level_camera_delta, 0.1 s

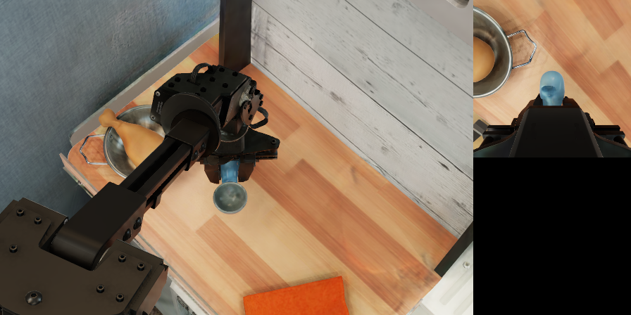R -8 714 342, 1 100 0, 100 -1 3, 18. Camera 774, 0 90 44, 100 0 0

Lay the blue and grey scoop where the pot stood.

R535508488500500500482
